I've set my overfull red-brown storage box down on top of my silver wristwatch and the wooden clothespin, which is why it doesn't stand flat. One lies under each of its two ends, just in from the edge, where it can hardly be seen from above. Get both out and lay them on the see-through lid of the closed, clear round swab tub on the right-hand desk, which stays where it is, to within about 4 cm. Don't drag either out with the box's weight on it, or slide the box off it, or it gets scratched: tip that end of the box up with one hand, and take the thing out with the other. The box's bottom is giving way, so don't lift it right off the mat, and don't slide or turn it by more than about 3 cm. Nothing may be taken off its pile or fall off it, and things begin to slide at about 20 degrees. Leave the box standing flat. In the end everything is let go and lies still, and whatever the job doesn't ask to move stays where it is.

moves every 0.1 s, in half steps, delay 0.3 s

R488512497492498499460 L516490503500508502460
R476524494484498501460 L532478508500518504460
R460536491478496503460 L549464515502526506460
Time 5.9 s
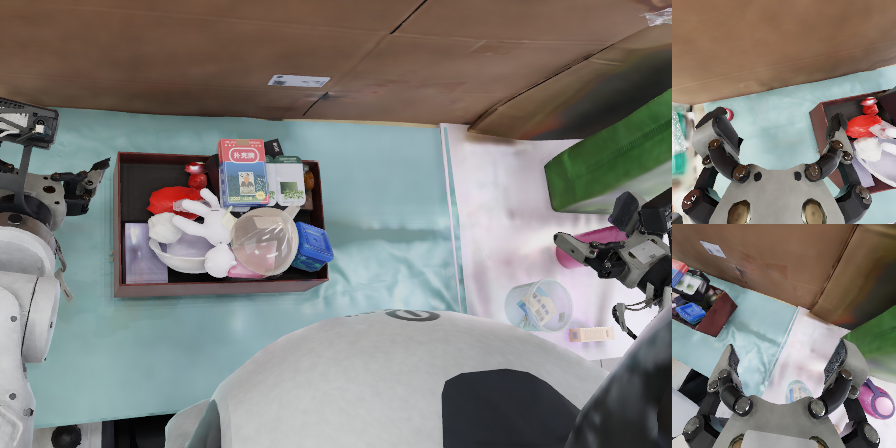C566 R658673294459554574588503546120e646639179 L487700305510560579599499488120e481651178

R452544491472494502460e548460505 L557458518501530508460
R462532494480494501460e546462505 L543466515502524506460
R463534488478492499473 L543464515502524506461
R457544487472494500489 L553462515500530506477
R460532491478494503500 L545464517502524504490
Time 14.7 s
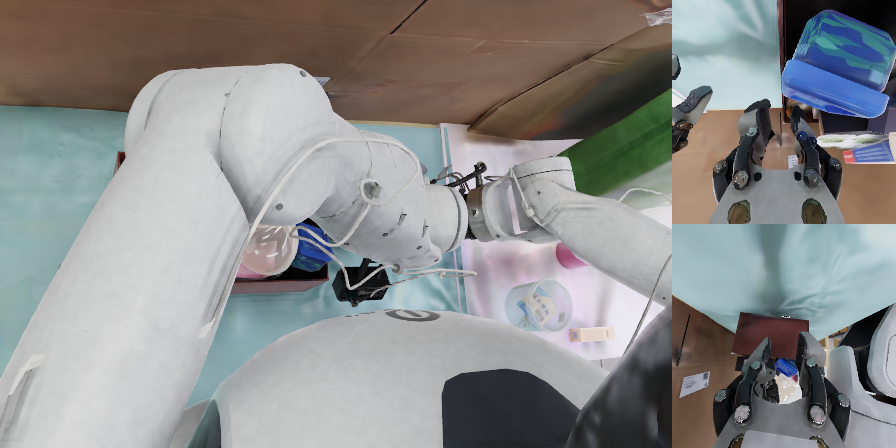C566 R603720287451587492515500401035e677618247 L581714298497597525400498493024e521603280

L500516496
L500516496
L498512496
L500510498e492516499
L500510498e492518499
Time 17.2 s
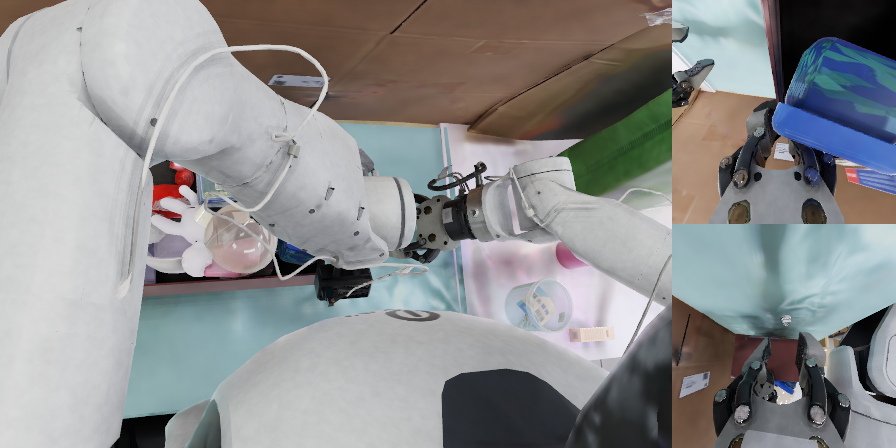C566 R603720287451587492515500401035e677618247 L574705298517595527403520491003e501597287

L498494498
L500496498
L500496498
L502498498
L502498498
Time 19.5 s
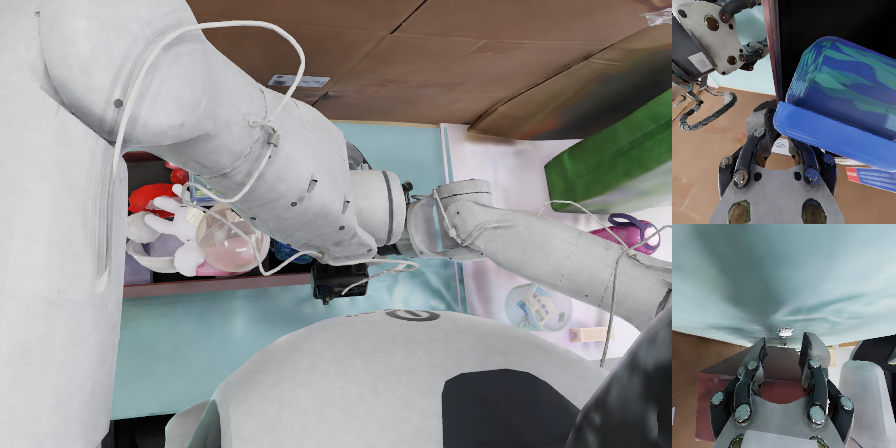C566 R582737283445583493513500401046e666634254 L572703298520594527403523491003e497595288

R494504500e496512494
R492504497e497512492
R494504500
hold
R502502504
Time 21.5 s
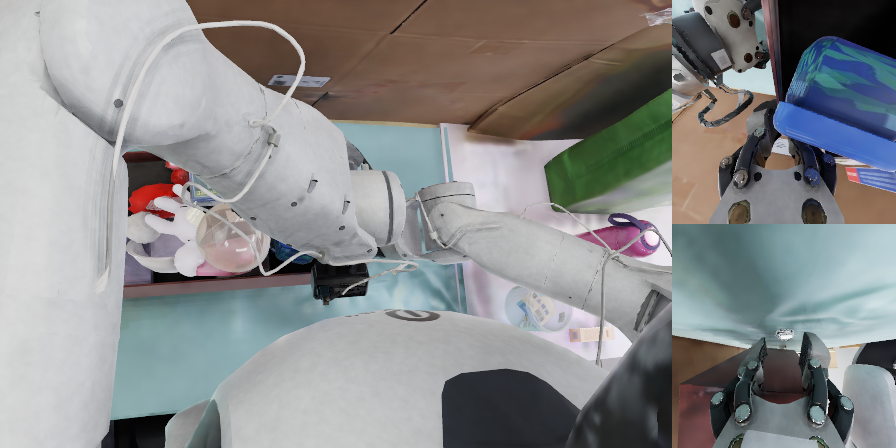C566 R577739283445583493513500401046e664638254 L572703298520594527403523491003e497595288

R492504497
R492502497
R494504498
R496506498
R498508498
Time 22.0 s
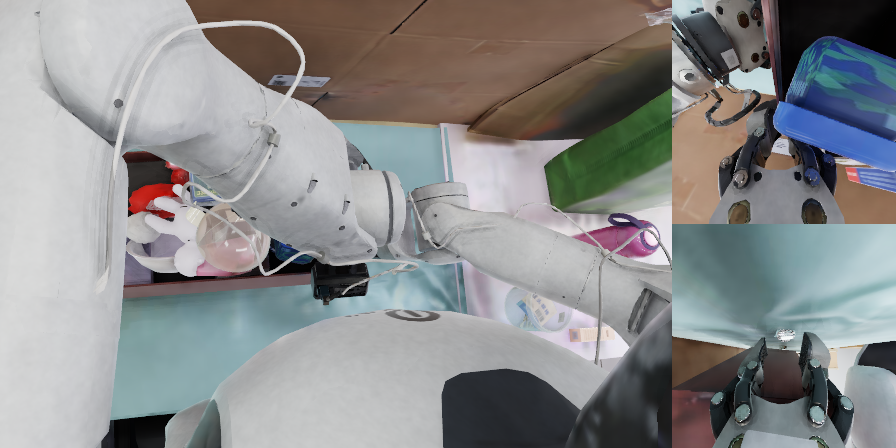C566 R575740282445583493513501401046e662639254 L572703298520594527403523491003e497595288

R498508498
R498508496
R500500500
R500500500
hold
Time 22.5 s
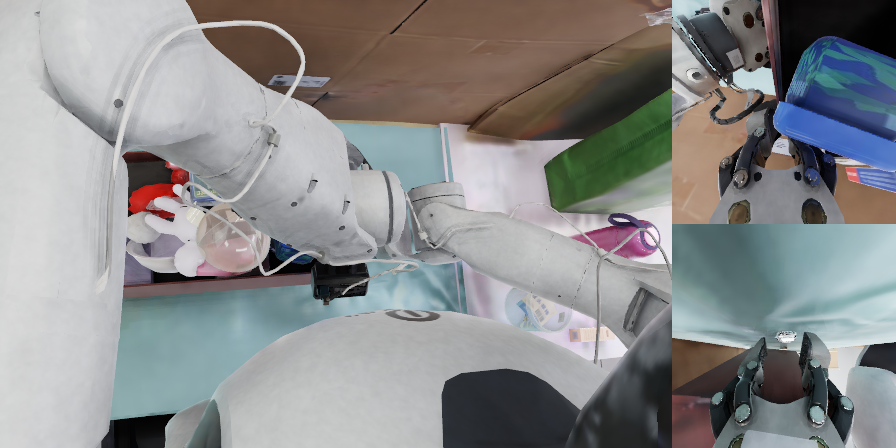C566 R574740283444583493513501401046e662639255 L572703298520594527403523491003e497595288

hold
hold
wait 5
R500500500500500502460
R500500500500500502460
R500500500500500500468
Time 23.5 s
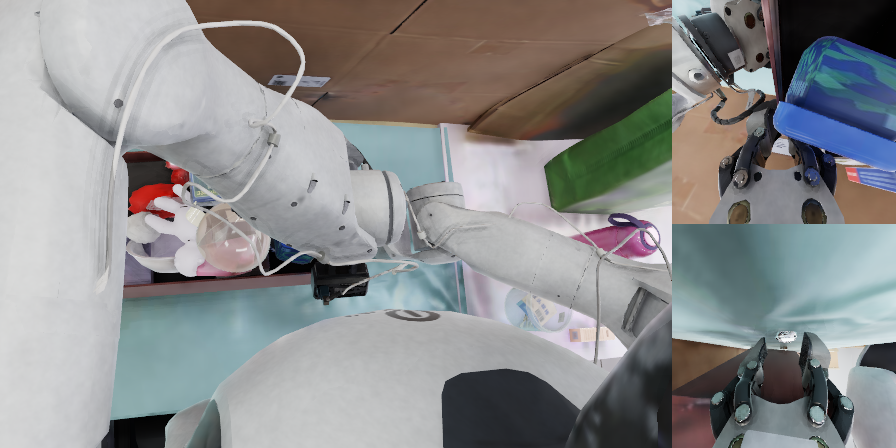C566 R574740283445583493513500401046e662639255 L572703298520594527403523491003e497595288

R500500500500500500478
R500500500500500500478
R500500500500500500478
hold
hold
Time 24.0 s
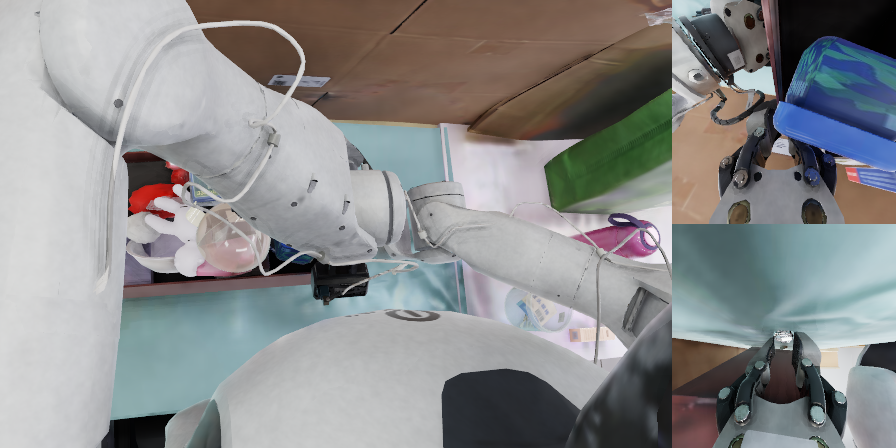C566 R574740283444583493513500401023e663638254 L572703298520594527403523491003e497595288

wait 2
R518488501
R536476504
R553468509
R559466514
R561470514
R561468512502494500490
R561464510502488500490
R563462514502488500490
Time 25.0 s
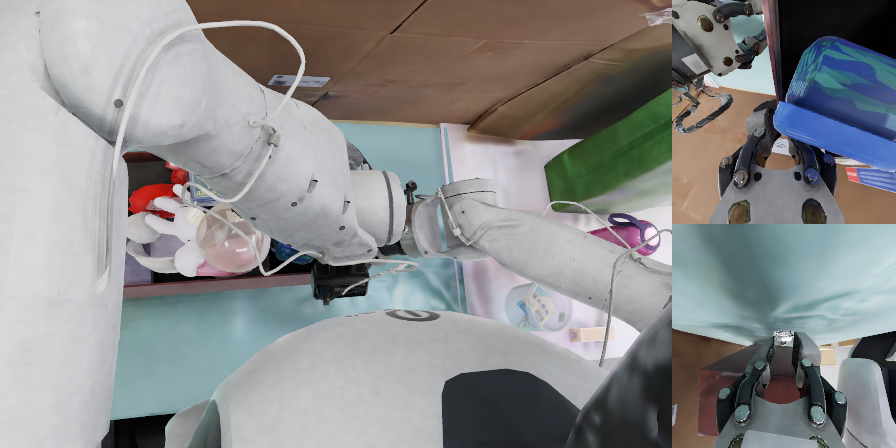C566 R587734284444583493513500401023e669632252 L572703298520594527403523491003e497595288

R537476512502492500490
R536476508502482500490
R548466503500468500490
R561464512502466498490
R557464510502466500490
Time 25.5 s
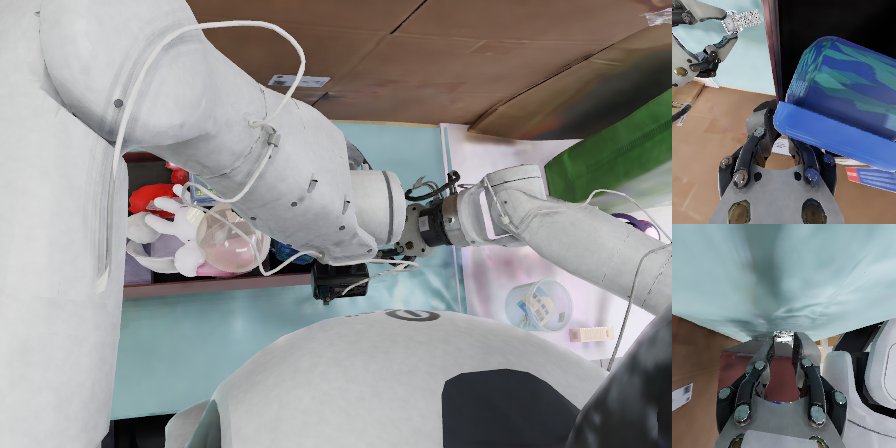C566 R599727284446583485527500404023e674624250 L572703298520594527403523491003e497595288

R556464506502466500490 L502504498
R558464508502466498490 L506510498502500504498
R556462508502466498490 L508514497504500506498
R556462508502466500490 L506518496503500508498
R556464506502466500490 L506522496501500510498
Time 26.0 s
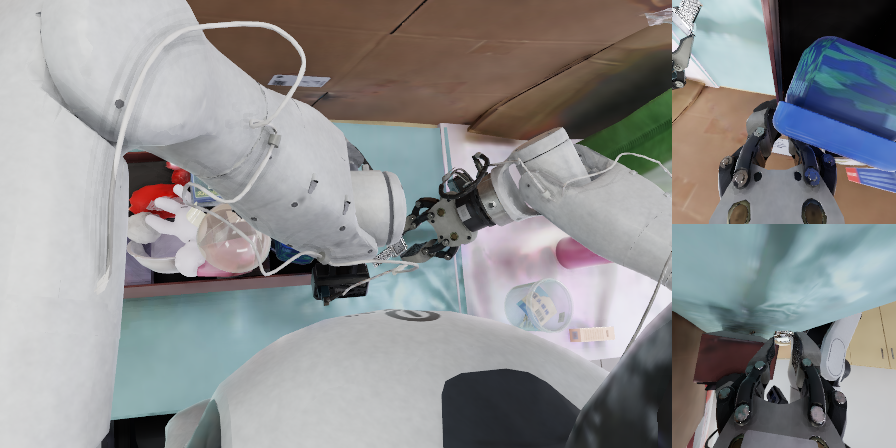C566 R615719284454583468557501418023e675619253 L573703298519594527403522491003e499596287

R558466506502466498490 L508524499503500512498
R562470502500464498490 L508526499503500512498
R566474498500464500490 L508526497503500512498
R567482494500468500490 L506526498503500512498
R569488488500470498490 L506526496503500512498
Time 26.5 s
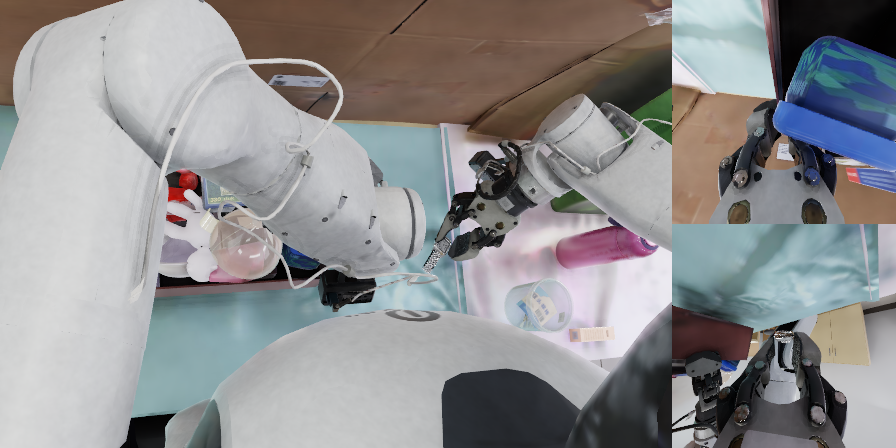C566 R630710284468584455582501442023e675613256 L576708296511595529401514492003e506600286

R551492491500480498490 L502518498501500508498
R549496489500482500490 L502516498502500506498
R561500482500476502490 L502518500501500508498
R563502480500480500490 L502520498501500508498
R561504480500480498490e504484496 L500518500501500508498
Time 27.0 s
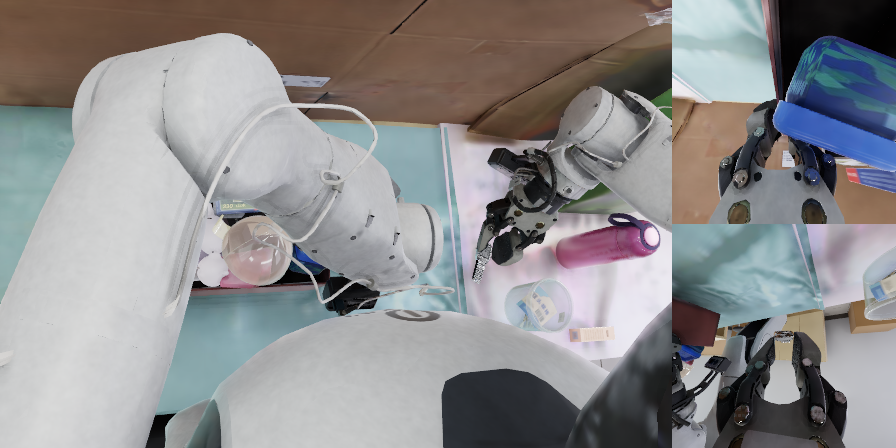C566 R645708281480584449594501466023e676610256 L579713296504595531401507492003e514604283

R564506476498478500490e504486496 L500516500503500508498
R570508476498478498490 L500516498503500508498
R541504485500490498490 L498510500
R537504484500490500490 L496508502
R545506483500484502490 L496508502500500504498
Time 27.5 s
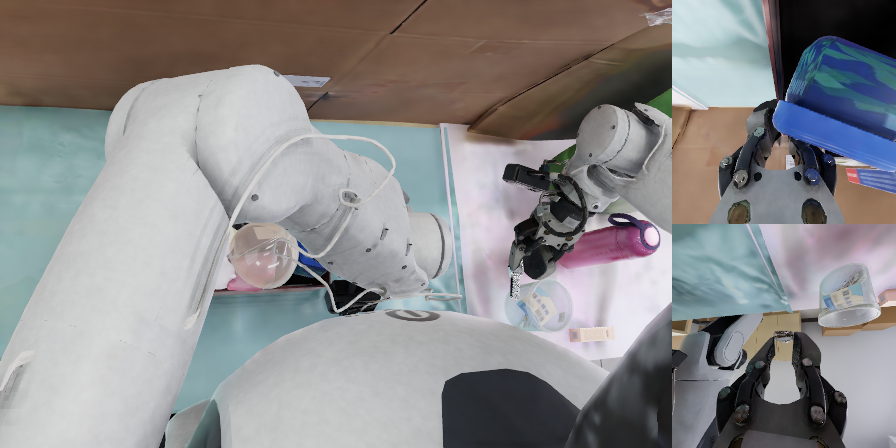C566 R663710276492583445599501487023e677608255 L580717295499594533400501492003e518607281

R547508481498486500490 L496508500
R539506485498490498490 L496508500
R527504488500492498490 L496508500502500504498
R523504489500494500490 L496506500
R519504489498494500490e500490506 L494504500
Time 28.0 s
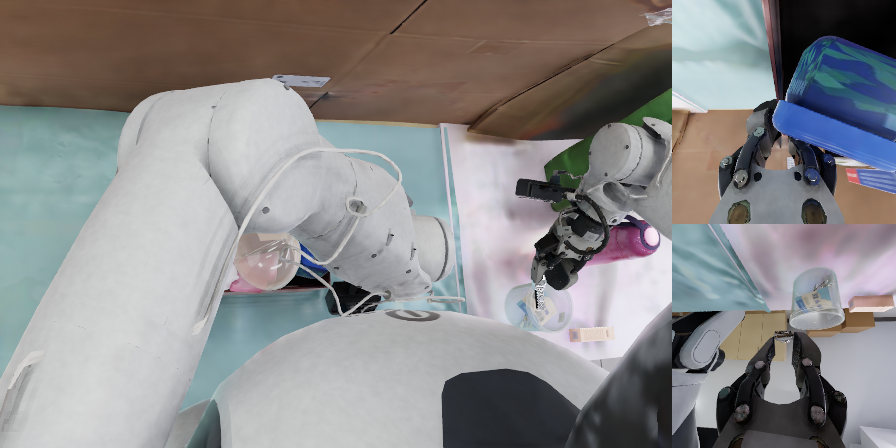C566 R673711272498583445600501498023e678607253 L581718295498594533400500492003e520609280

R519502489e499488508 L494504502e494510500
R514498497500496500490 L494504500
R510500501 L494504502
R510500499500496500490 L494504502
R510500497 L496504500
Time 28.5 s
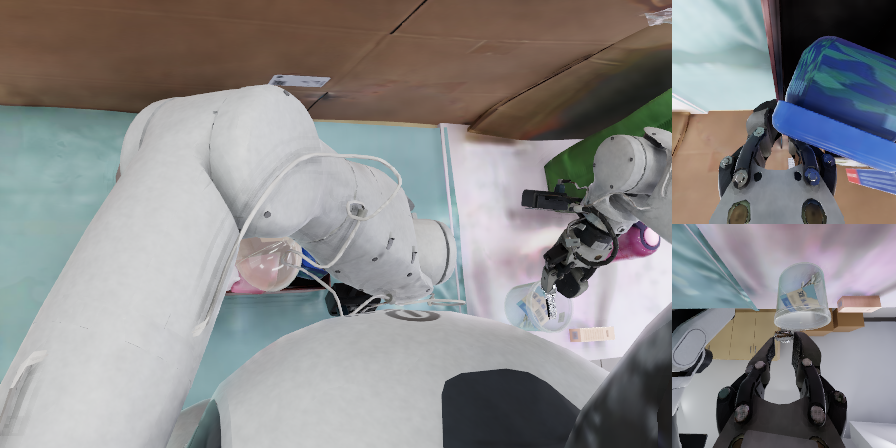C566 R677712270501583444600501503023e678606253 L581719295497594534400499493003e521610279

R508500497 L496504500
R510502497500498500490 L496502498
R506500496 L496502498
R502500496 L496502498
Re500492506 L496502498
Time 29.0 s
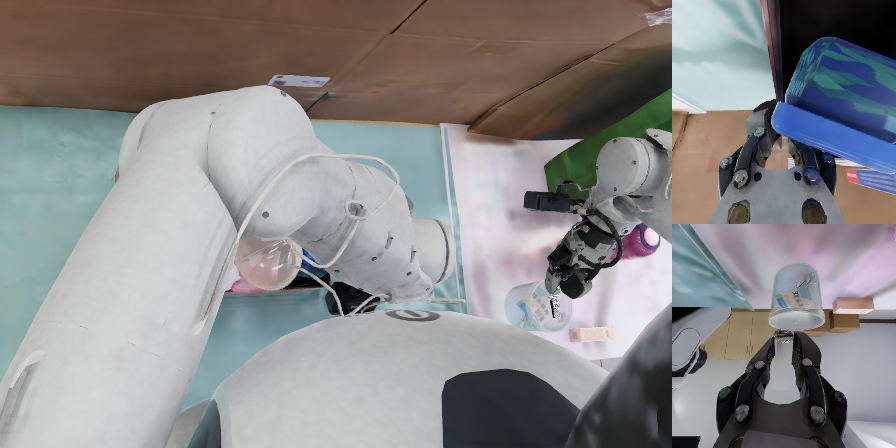C566 R680713270503583444600501506023e678606253 L581719295497594534400499492003e520610279

L496502498
R500498504
R498498504
hold
hold
